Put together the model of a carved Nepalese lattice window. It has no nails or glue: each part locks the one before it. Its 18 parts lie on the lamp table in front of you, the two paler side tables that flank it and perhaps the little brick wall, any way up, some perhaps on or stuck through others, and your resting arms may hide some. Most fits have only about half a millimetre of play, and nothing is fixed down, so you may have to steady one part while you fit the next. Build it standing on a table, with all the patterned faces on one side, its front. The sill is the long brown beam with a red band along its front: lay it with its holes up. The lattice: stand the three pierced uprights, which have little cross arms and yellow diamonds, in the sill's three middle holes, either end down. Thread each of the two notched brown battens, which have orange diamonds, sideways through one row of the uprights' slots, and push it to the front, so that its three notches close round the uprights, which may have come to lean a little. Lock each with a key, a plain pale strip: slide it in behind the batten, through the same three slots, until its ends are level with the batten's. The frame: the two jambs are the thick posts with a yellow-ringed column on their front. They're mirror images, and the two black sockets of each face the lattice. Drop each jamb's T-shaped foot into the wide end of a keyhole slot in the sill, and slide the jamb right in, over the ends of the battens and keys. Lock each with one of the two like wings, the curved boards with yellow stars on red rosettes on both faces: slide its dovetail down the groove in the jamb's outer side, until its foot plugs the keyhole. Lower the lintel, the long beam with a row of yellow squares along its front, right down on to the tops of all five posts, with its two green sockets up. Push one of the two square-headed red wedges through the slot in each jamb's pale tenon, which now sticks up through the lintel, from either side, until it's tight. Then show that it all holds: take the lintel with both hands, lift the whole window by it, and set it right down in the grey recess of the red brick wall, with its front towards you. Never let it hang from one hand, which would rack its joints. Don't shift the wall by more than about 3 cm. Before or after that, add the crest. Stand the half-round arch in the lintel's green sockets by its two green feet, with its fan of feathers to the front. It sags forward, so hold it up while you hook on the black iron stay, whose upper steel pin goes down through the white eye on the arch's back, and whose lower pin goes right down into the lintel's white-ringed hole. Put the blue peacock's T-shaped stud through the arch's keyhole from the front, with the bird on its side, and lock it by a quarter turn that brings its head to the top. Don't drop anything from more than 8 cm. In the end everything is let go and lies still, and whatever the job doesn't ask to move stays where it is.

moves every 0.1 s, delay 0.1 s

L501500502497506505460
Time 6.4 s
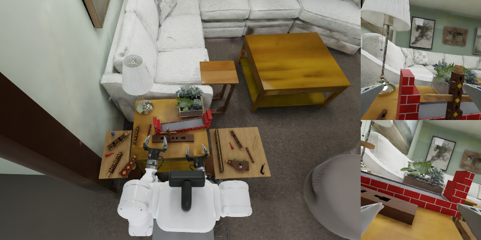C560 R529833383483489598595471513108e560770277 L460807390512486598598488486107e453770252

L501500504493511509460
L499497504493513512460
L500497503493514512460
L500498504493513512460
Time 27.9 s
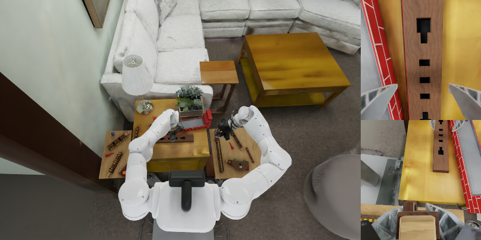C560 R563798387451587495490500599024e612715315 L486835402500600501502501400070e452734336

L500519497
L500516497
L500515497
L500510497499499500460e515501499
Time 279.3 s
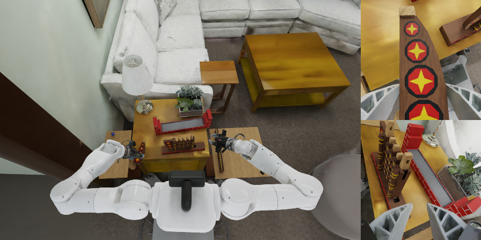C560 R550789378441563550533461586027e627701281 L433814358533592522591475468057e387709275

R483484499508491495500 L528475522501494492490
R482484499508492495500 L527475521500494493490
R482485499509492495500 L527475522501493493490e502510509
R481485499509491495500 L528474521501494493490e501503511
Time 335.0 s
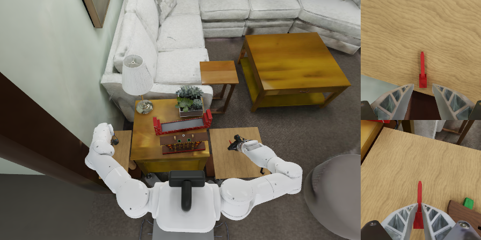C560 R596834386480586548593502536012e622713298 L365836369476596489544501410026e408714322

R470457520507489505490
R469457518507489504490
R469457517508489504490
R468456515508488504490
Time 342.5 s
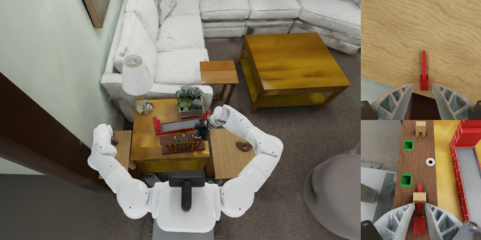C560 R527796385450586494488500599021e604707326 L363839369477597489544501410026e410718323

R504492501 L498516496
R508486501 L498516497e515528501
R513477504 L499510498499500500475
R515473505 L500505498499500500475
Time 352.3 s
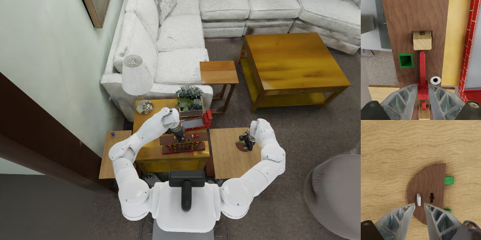C560 R624833382499600500511500599020e610715318 L507794383526596503490500600012e428733329

hold
hold
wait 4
L501501501500499501490
L502502501
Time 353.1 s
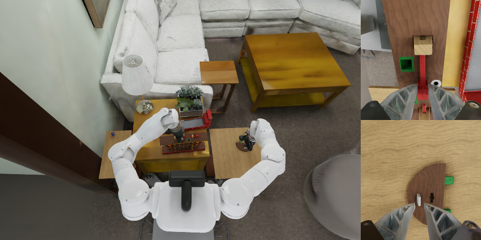C560 R624833382499600500511500599020e610715318 L506795382526596503490500599012e427733329

L499501501
L494501501
L491501500
L492500499
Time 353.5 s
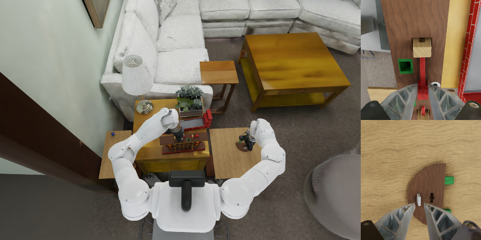C560 R624833382499600500511500599020e610715318 L505795383526597503489500599012e427733328

L493500498
L493500498
L495500499
L495500499
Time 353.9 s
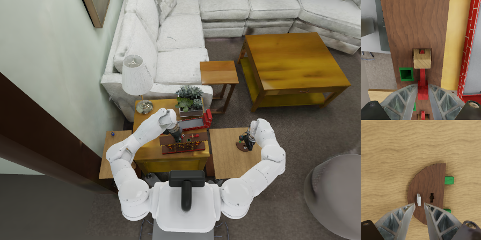C560 R624833382499600500511500599020e610715318 L503795382526597503489500599012e425733327

L493500498
L494501498
L495501499
L494500498
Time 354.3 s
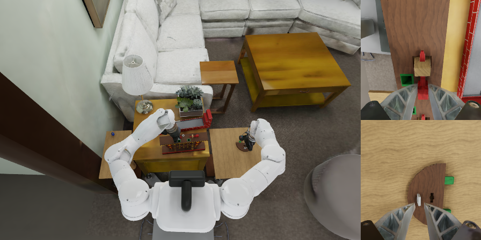C560 R624833382499600500511500599020e610715318 L500795382526597503489500599012e423733326

L494500499
L494500499
L494500498
L494500498
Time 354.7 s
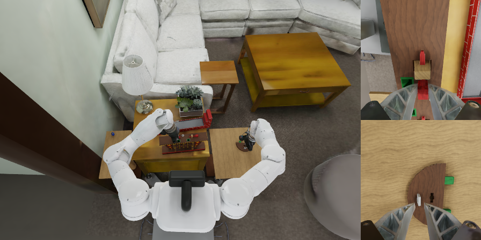C560 R624833382499600500511500599020e610715318 L498795382526597503489500599012e422733325

L499500500
L503500501
L503500500
hold
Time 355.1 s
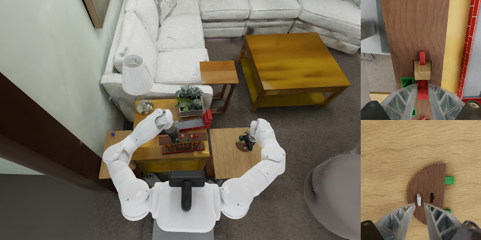C560 R624833382499600500511500599020e610715318 L498795382526597503489500599012e421733325

hold
hold
R501509500
R501518499501499499500
R499520498
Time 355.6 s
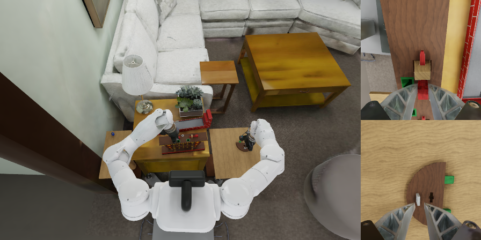C560 R625835382500600500511500599020e609716318 L498795382526597503489500599012e422733325

R499518497
R500516499
R499515500
R498509500500500500480
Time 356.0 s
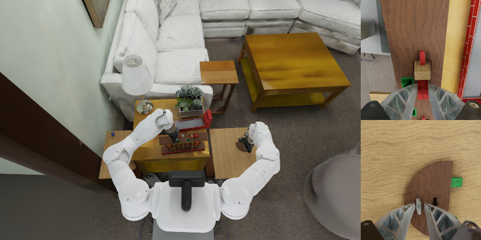C560 R625842382500600500510499600020e606721320 L498795382526597503489500599012e422733325

R497504500500500500480
R498500501500500500493
hold
hold
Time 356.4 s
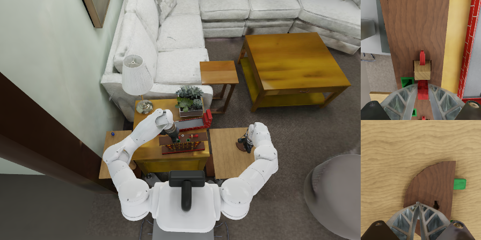C560 R625843382501600500510500600005e605722320 L498795382526597503489500599012e422733325

hold
R498496501
R498492500
R501480500
R504470501
R504477503
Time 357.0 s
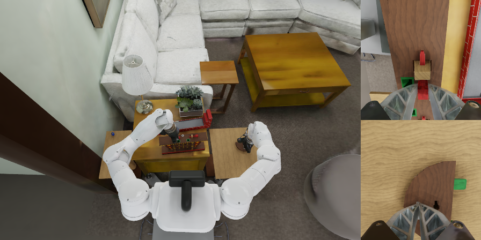C560 R623839381500600499509501600005e607719319 L498795382526597503489500599012e422733325

R504490503
R503498500
R502499500
R502499500
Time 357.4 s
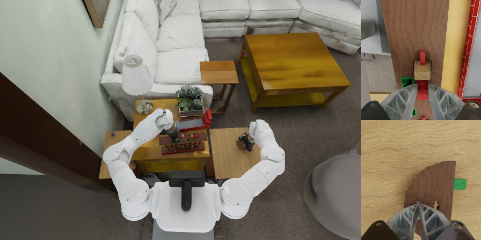C560 R624835382500600500509500600005e610716318 L498795382526597503489500599012e422733325

R502499500
R502499500
R502499500
R502499500
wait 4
L500500500499500500514
L500500500499500500509
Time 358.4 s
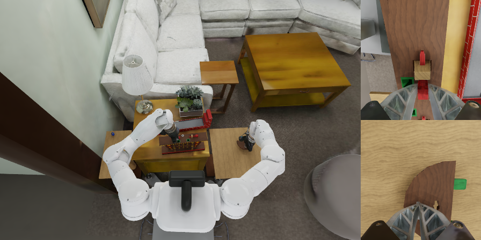C560 R624835382500600500510500600005e610716318 L498795382526597503489500599013e422733325

L500501501500500500505
hold
L499502500
L499502500
L499502500
hold
L497490499
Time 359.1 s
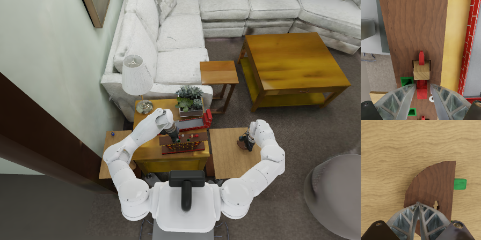C560 R624835382500600500510500600005e610716318 L498795382526597503489500599021e422732326

L494479499
L494475505505506500500
L495477510509512501500
L496482511511515501500
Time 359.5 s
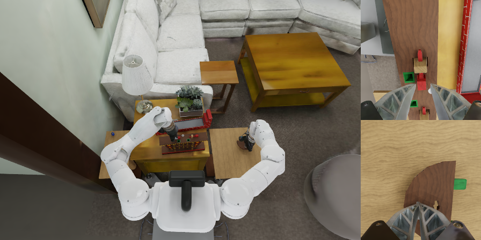C560 R624835382500600500510500600005e610716318 L497789382526597504496497600021e420729326

L496486512511516501500
L496488512511516501500
L496487512512516501500
L497487512512516501500
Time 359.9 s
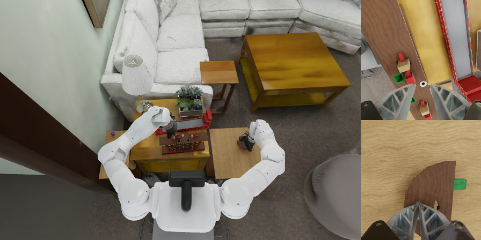C560 R624835382500600500510500600005e610716318 L495783387527595513519481596021e417727325

L497487512511515501500
L497487512511515501500
L496486512512516501500
L496487511512516502500
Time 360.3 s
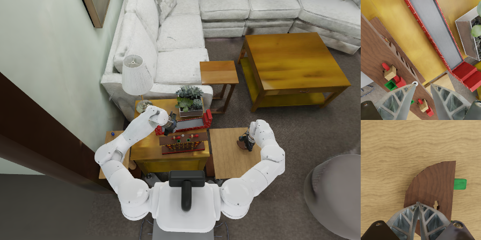C560 R624835382500600500510500600005e610716318 L495779391530593521542467585021e414725324

L496489511512515503500
L496490510512515504500
L496491509511515504500
L496491508511514504500
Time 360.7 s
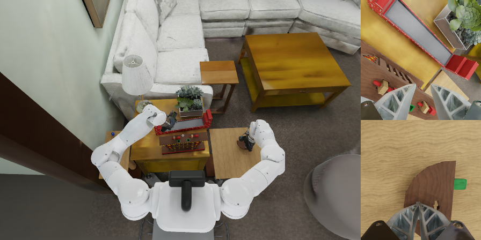C560 R624835382500600500510500600005e610716318 L493775396532590530561456566021e411724322

L496491508512514504500
L496491507512515505500
L495492507512514506500
L496492507512514506500
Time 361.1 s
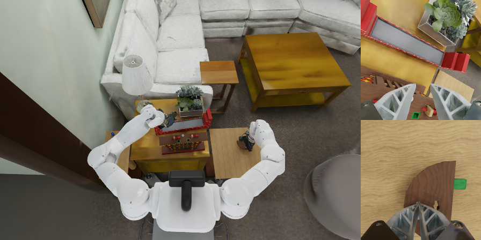C560 R624835382500600500510500600005e610716318 L492771399534586538576451543021e408722319

L496493506512514506500
L496493506512514507500
L496494505512513507500
L496494505512513507500
